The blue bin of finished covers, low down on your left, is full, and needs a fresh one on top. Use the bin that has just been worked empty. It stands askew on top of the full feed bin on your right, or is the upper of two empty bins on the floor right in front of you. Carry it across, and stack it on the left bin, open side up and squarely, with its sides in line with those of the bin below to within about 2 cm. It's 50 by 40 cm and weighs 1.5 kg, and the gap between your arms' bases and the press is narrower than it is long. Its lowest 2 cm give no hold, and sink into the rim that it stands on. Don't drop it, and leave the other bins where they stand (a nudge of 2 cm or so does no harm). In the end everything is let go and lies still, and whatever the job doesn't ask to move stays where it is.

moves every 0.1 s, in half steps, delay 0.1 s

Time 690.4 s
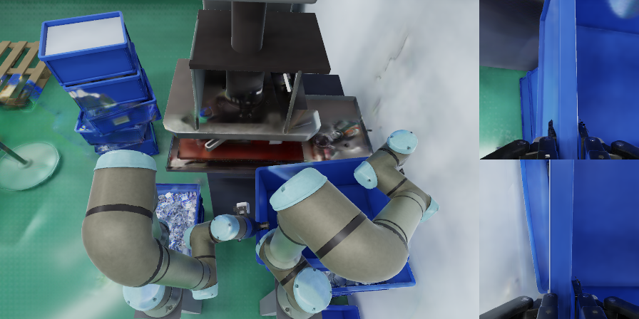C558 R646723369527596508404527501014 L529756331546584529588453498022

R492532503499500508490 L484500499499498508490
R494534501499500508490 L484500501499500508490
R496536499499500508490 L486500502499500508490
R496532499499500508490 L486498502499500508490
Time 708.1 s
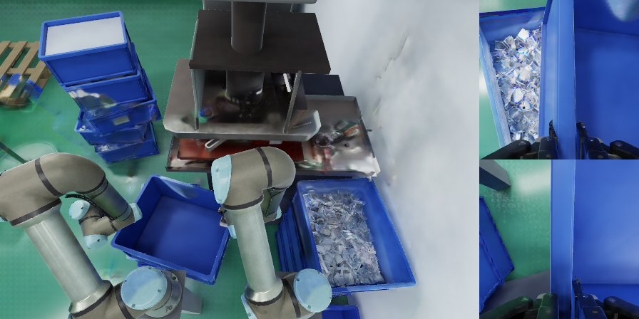C558 R498815361502600507404500528014 L371816356528594521593478472020

R494520491498508500490 L494520525500508500490
R494520489498508498490 L492520526500508500490
R492522489498508498490 L493520528500508500490
R494522489500508498490 L492520526500506498490
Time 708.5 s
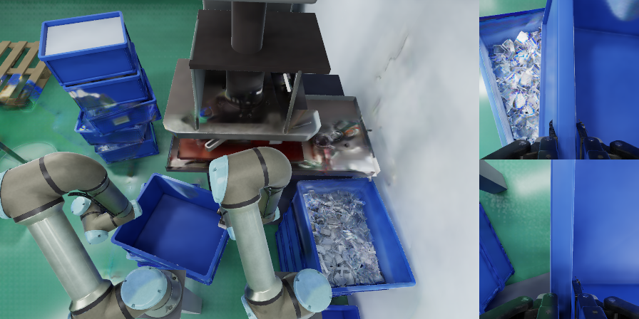C558 R497818360502600507405500532014 L370819361529594520592478468020

R494520489500506500490 L494518525500506498490
R494518489500508500490 L494518525500508498490
R494520489498508500490 L494518525500508500490
R492520489498508500490 L493518528500508500490
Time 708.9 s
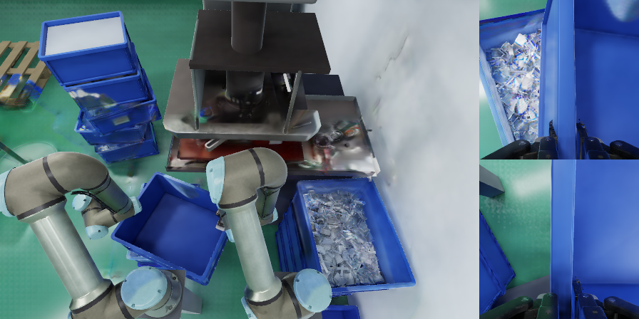C558 R495822358503600507407500537014 L368822366531593518590478464020

R492520489500508500490 L495518527500508500490
R492518487500508498490 L495518527500508500490
R492518487500508498490 L494518525500508500490
R492518489498506498490 L494516525500508500490
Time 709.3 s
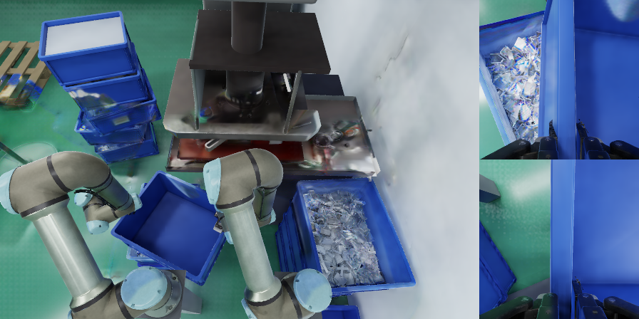C558 R493825357503600507409500542014 L367825371531593517589478459020

R490518488498508500490 L495516527500508500490
R490518488498508500490 L495516529500508500490
R489518486500508500490 L495518527498508500490
R490518488500508500490 L495518527498508500490
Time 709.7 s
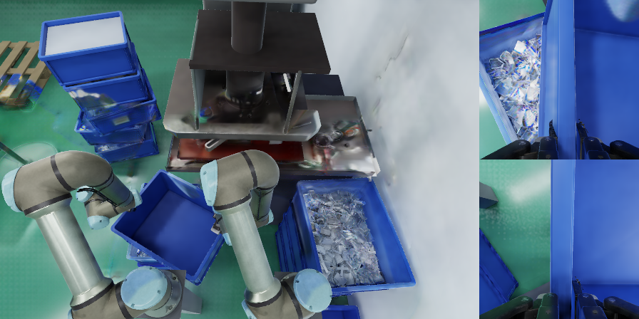C558 R491828355503600506411500546014 L366828376532593516586478455020

R490516488500508498490 L496516525500508500490
R490516488498510498490 L497514527500510500490
R487516486498508498490 L497514527500510500490
R487518484498510500490 L497516529500510500490
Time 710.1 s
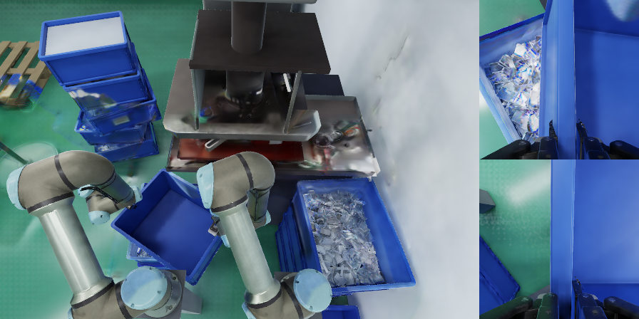C558 R489830354504600506414500551014 L365830381532594514584478450020

R485518484500508500490 L495516527500508500490
R485516484500510500490 L497516529500510500490
R487514486500508500490 L497514527500508498490
R487514486498510500490 L499516527500510498490
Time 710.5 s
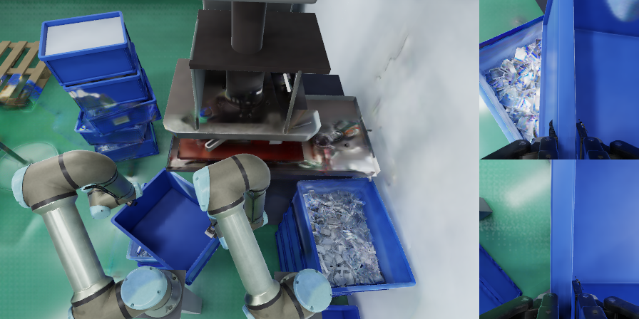C558 R486833352504600506417500556014 L364833386533594512581479445020

R485516484498510500490 L499514529500510498490
R483516483498510498490 L497514531500510500490
R483516483500510498490 L497514529500510500490
R483514483500510498490 L499514529498510500490
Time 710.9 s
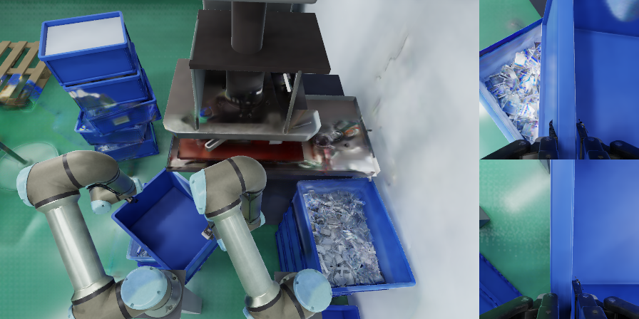C558 R483835350504600506421500561014 L363835391534594510577478440020

R485514484500510500490 L499514529498510500490
R483514485498510500490 L499514529498510500490
R481514483498510500490 L499514527500510500490
R478514481498510498490 L499514529500512500490
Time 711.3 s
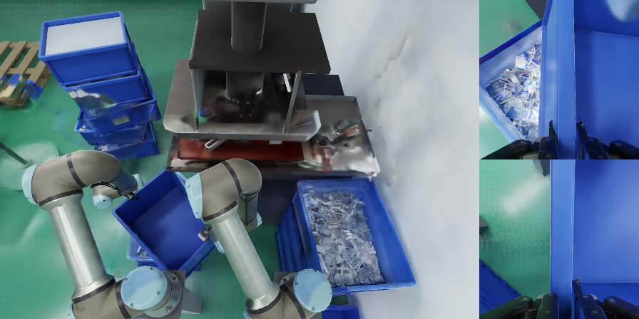C558 R479837348504600506425499566014 L362837397534594507574478436020

R478514481500510498490 L501514528500512500490
R478514481500510498490 L501514530500512498490
R481512483500510500490 L501512528500510498490
R479512483498510500490 L501512528500510498490
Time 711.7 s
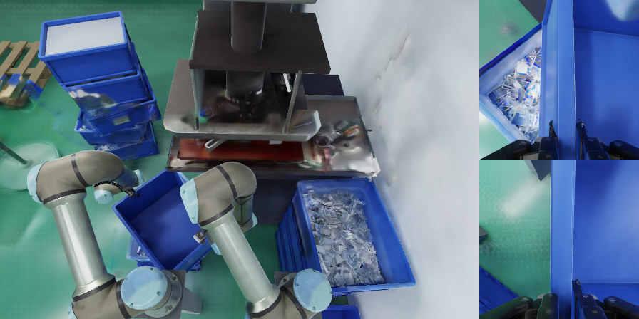C558 R475840345505600505429500571014 L362840402535594505569478431020

R478512481498512500490 L503512530500512500490
R474512480498512498490 L503512530498512500490
R474512480498512498490 L503512530498512500490
R475512482500512500490 L503512528498512500490
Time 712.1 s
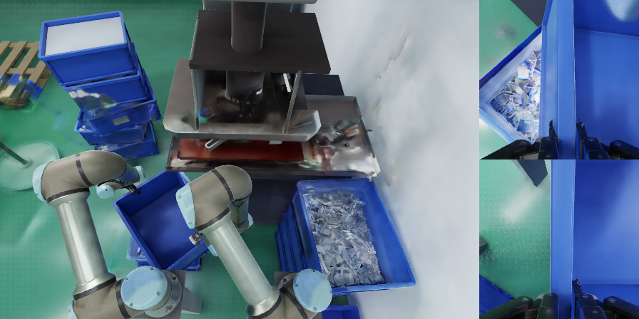C558 R471841343505600505434500576014 L361841408535594502564478426020

R477512482500512500490 L505512528500512498490
R477510482500512500490 L504512526500512498490
R475510484498510498490 L505512528500510498490
R475510482498512498490 L507510527500512500490
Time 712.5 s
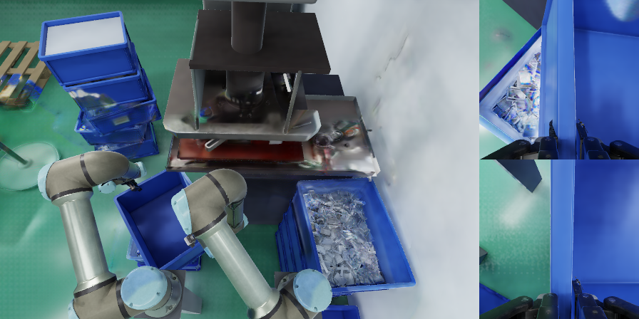C558 R466843340505600504440500580014 L362843413535594500558478422020

R473510482498512500490 L505510528500512500490
R473510482500512500490 L504510526498512500490
R473510484500510500490 L504512526498512498490
R473510484500510498490 L506510525498512500490
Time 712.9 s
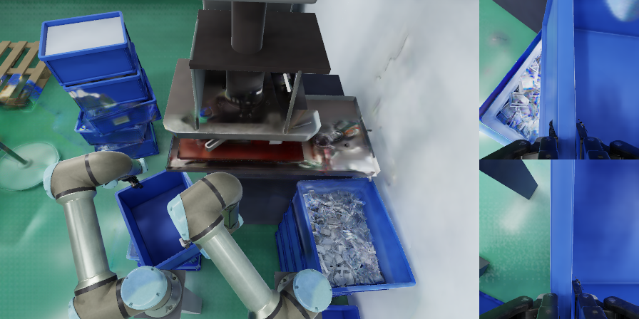C558 R460844338505600504446500584014 L362844418535594497552478418020

R475508484498512498490 L508510523500512500490
R473508484498512498490 L508508525500512500490
R473508484498512500490 L508510523500512498490
R471508485500510500490 L508508525500512498490
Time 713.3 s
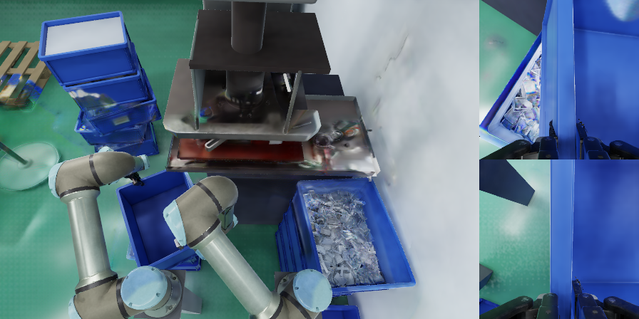C558 R455845336506600503453500588014 L363846423534594494546478414020

R475508484500510500490 L510508521498510498490
R473508486500510498490 L510508523498510500490
R473508486500512498490 L510508521500510500490
R471508487500512498490 L510506521500512500490
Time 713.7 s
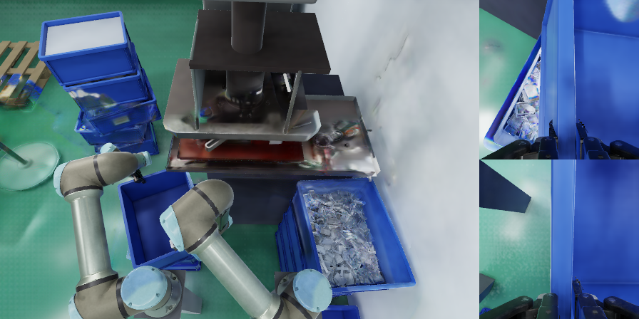C558 R450846334506600503459500591014 L364847428534594492540478411020

R472506489500512500490 L510506521500512500490
R472506489500512500490 L512508520498512500490
R474506488498510500490 L511508518500512500490
R472508489500510500490 L511506518500512498490
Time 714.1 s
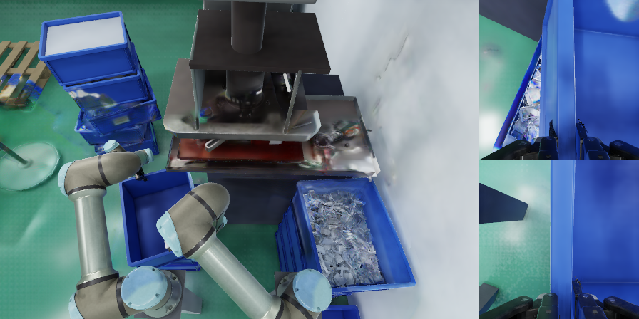C558 R444847332506600503466500594014 L365847432533594490533478408020

R472508489500510500490 L511504518500512498490
R470508489500512500490 L513504518498510500490
R472506489500512498490 L513504518500510500490
R472506489500512500490 L513506518500510500490
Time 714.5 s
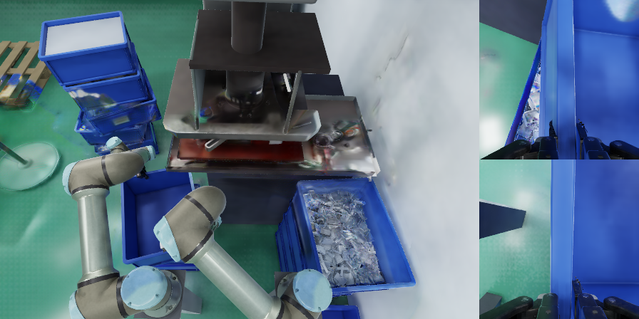C558 R438848330506600502472500596014 L367848436533594488527478406020

R472506491500510500490 L511506516500512498490
R472508493500510500490 L513504516500512500490
R470508491500510500490 L513502516500512500490
R472506491500512500490 L515502514500510500490
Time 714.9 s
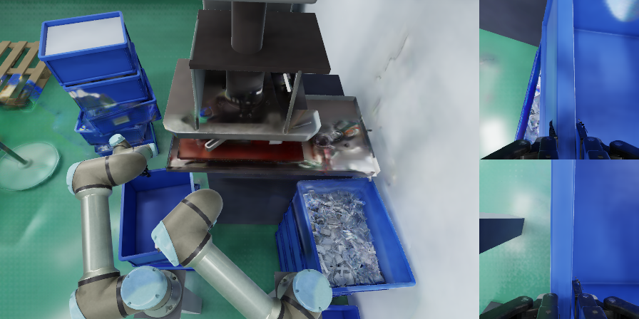C558 R433849329506600502479499598014 L369848439532594486520479404020

R472506493500510500490 L513502514500510500490
R474506492500510500490 L512502512500510500490
R477506494502508500490 L512502512500510500490
R481504493500508500490 L512502508500508500490
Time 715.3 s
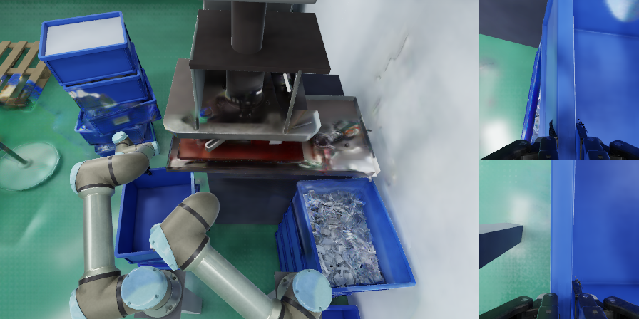C558 R427850328506600502485499599014 L371848442530594485514480403020

R485506495500506498490 L509502507500506500490
R485506497500506500490 L509502507500506500490
R485506497 L509502507500506500490
R487506496502506500490 L509502505
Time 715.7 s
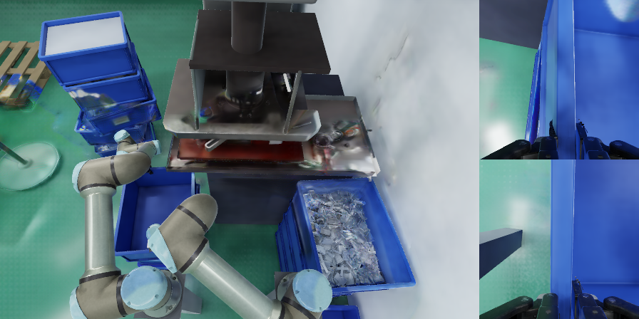C558 R424850328506600503490498599014 L372848444530594484510480402020

R489504496 L507502503498504500490
R491504497500506500490 L507502503498504500490
R493504497 L507502503500506500490
R491506497 L509502503
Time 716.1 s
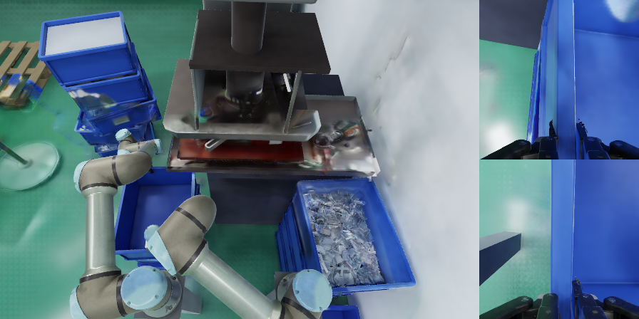C558 R421851328506600503492497600014 L373847445529594483507480402020

R493504497500502498490 L507502503
R493504497500504498490 L506502501498502500490
R495504497 L506502501
R495504497 L506502499498504500490
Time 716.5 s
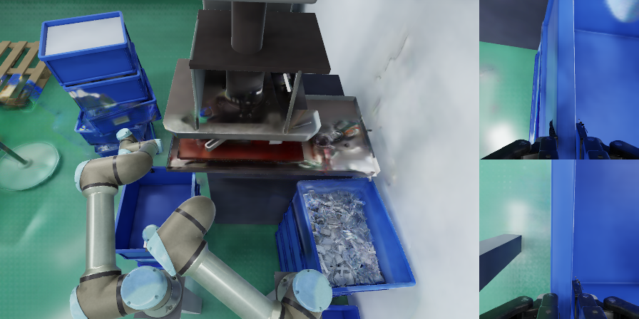C558 R420851327506600503494497600014 L373847446528594483506481402020

R497504496500502500490 L506502499
R498504498 L504502499
R498504498 L504502501500502500490
R497504496500502500490 L504504499
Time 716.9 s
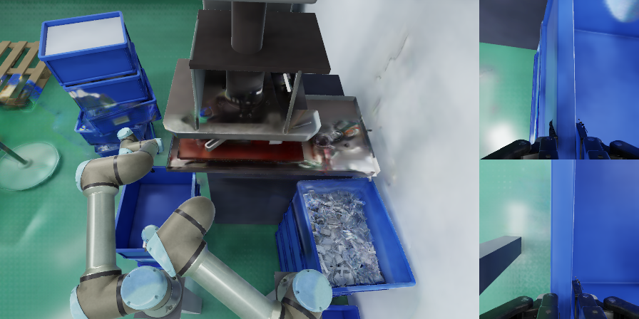C558 R419851327506600503496497600014 L374847446528594483504481402020

R497504496 L506502499
R495504497 L504502499500502500490
R496504499500502500490 L504502501
R496502499 L504500501
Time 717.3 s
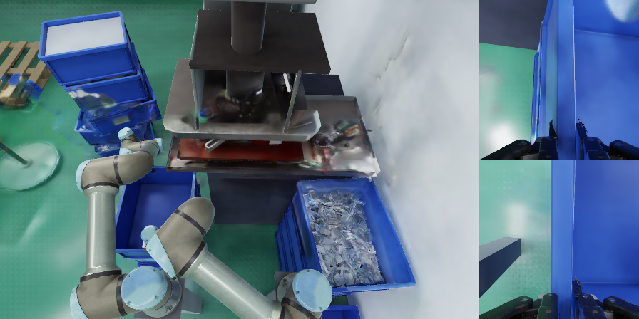C558 R418852327505600503496497600014 L374847446528595483503481402020

R496502499 L506500501500502500490
R497504496500502500490 L504502501
R498502498 L504502499
hold
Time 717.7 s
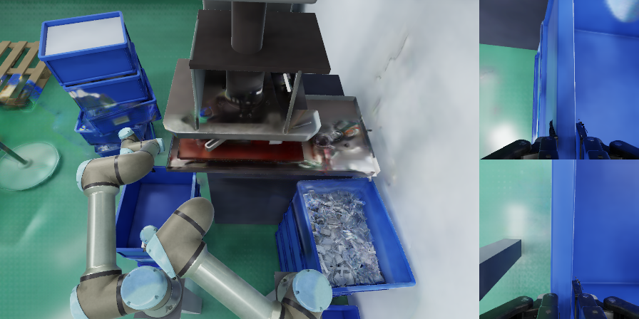C558 R417852327505600503498497600014 L375847447527595483502482402019

R502502498
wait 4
R504510501 L504506501
R507516503502500498490 L505512503
R507520505 L505516505
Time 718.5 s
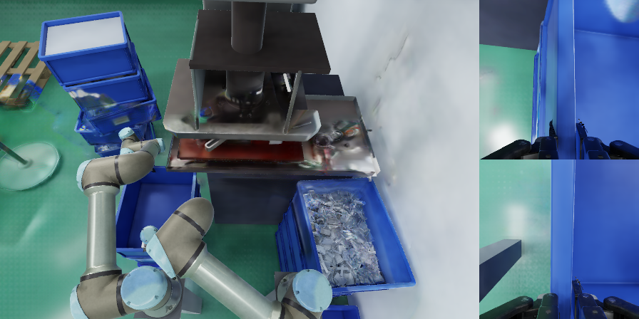C558 R417853327505600503498497600014 L375848447527595483502481402020

R505516505 L503514506502500498490
R505514503 L505514503
R505514503 L503512504
R503514504 L500512502
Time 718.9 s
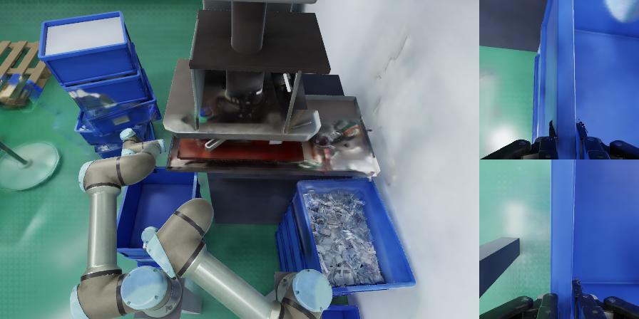C558 R418856327506600504498496600014 L376850447528594483502482402020

R501512504 L500510502
R500510502502500500490 L500510502
R500508502 L501508504
R500508502 L501508504
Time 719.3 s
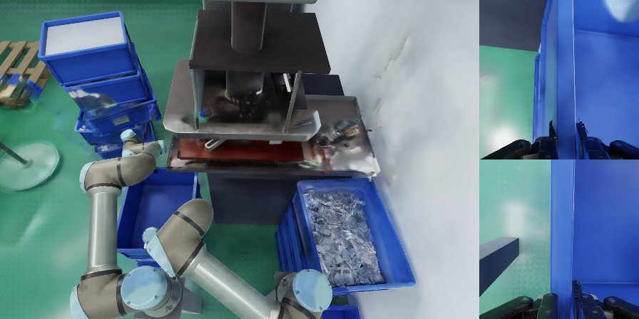C558 R418858328507600504498496600014 L376852447528594483502482402020

R500508502 L500508502
R500508502 L500506502
R500506502 L500504502
R500504502 L501504504
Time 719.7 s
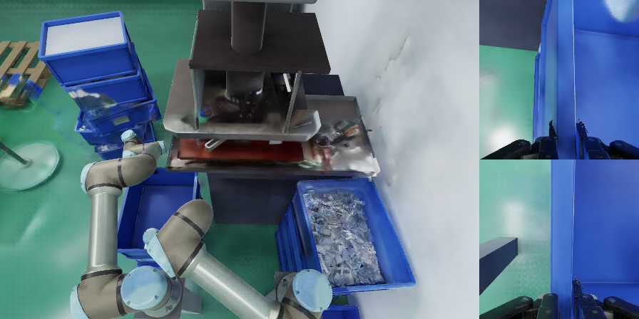C558 R419859328507600505498496600014 L376854448528594483502482402020

R500504502 L500506502
R500504502 L500506502
R500506502 L500506502
R500506502 L500506502
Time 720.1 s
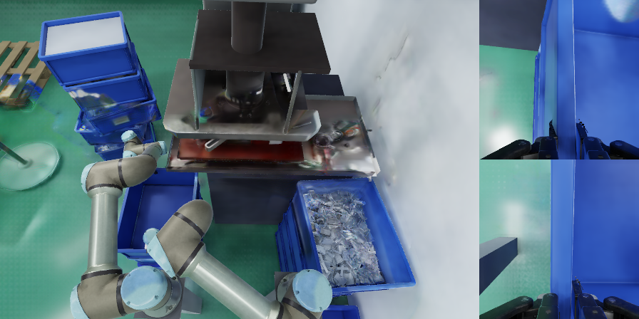C558 R419860328507600505498496600014 L376854448528594483502482402020

R500506502 L500506502
R500504502 L500506502
R500504500 L500506502
R498506502 L500506502
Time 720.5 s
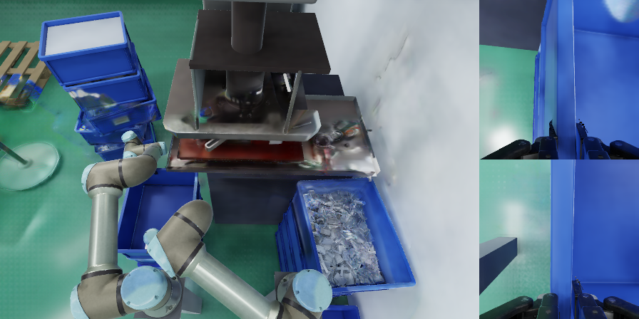C558 R419861328507600505498496600014 L377855448528594483502482402020

R498506502 L500504502
L500504502
hold
hold
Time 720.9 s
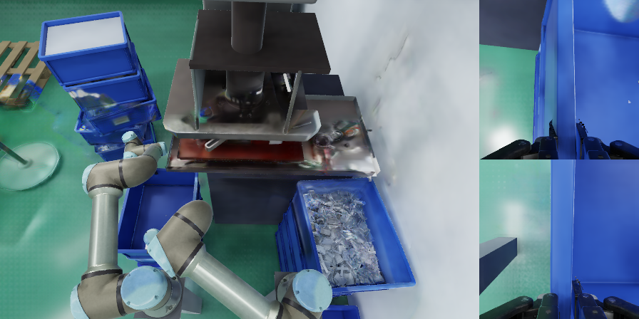C558 R419862328507600505498496600014 L377856448528594483502482402020

hold
hold
R500498500500500500538 L500500502502500500531
R500498500500500500538 L500500502502500500531
R500500500500500500538 L500500500502500500531
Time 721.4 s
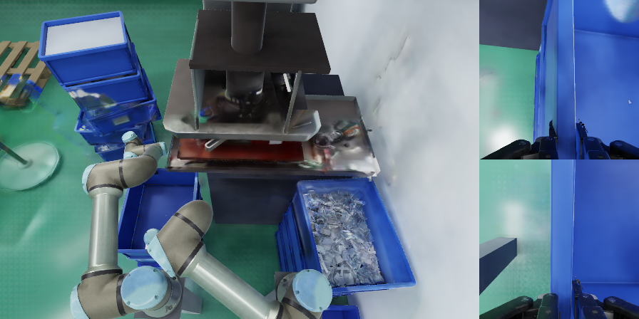C558 R419862328507600505498495600019 L377856448528594483502482402024

R500500500500500498526 L498498502500500500521
R500500500500500498515 L498498502500500500509
hold
L499504496
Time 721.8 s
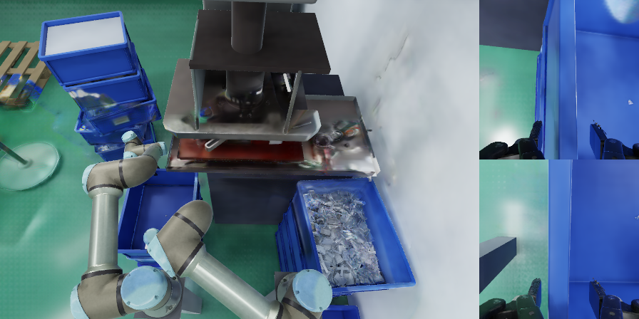C558 R419862328507600505498496600051 L377856448529594484502482402051

hold
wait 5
R506488499 L496490503
R512478498 L494480503
R516470499 L491472506
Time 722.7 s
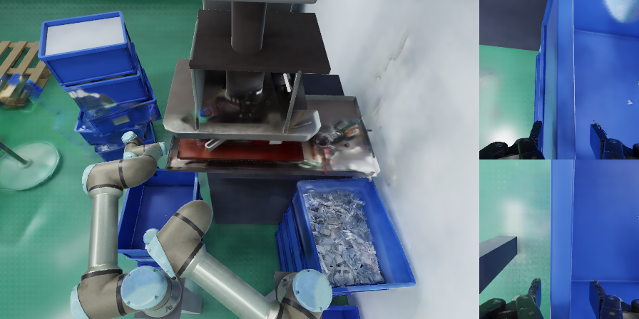C558 R419861328508600504498496600051 L376856448529594483502482402051

R515470503 L491468508
R517470503 L491470508
R516470501 L491468508
R516470501 L493470507
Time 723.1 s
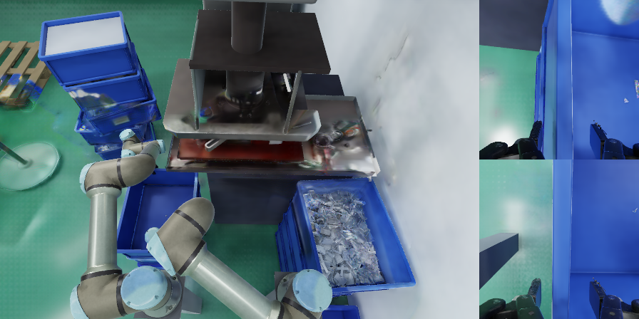C558 R423856328508600504498496600051 L375851448529594483502482402051

R511478502 L495476505
R511478502 L495478505
R513476502 L493476505
R514470502 L491470508
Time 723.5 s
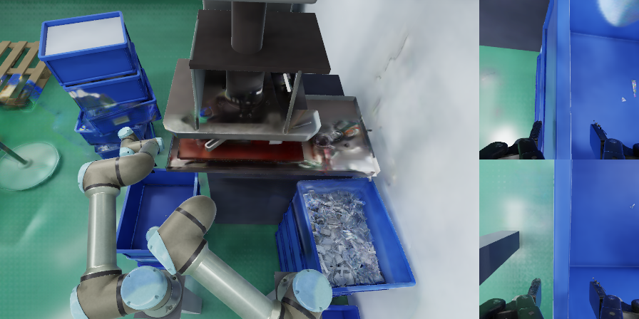C558 R425852327508600504498496600051 L374848449529594483502482402051

R515470503 L491468508
R514470502 L492468510
R517470503 L491468508
R516470501 L491470508
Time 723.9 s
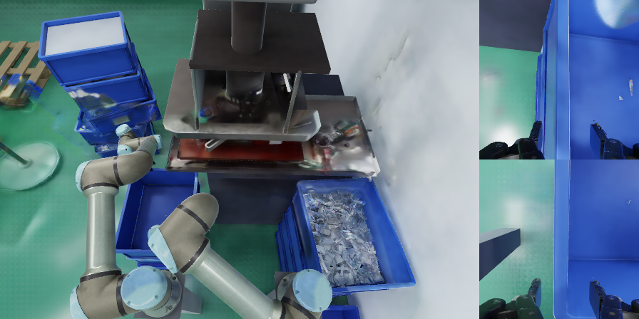C558 R428847327508600504498496600051 L373843450529594483502482402051

R513478502 L493476507
R504488501 L497486505
R501496504 L499492504
R499498504 L499494504
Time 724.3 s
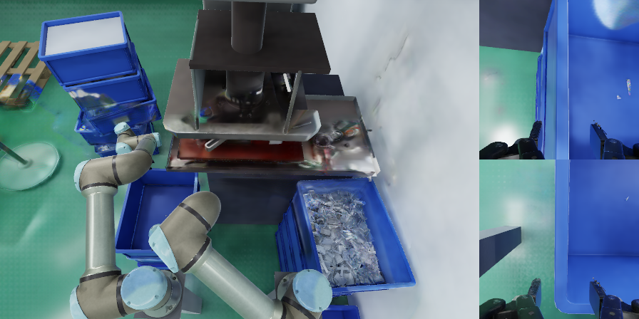C558 R430844327507600504498496600051 L372840450529594483502482402051

L498494502
L498494502
L500496502
hold
hold
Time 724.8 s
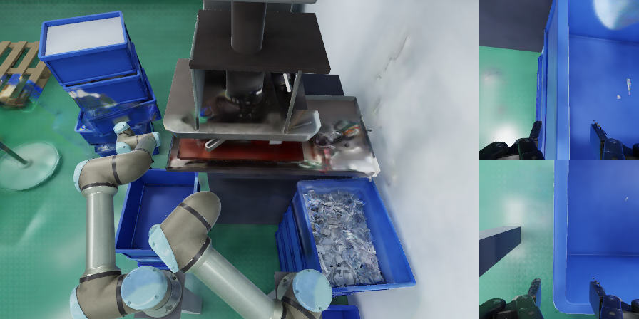C558 R430844327507600504498496600051 L372840451529594483502482402051

hold
hold
hold
hold
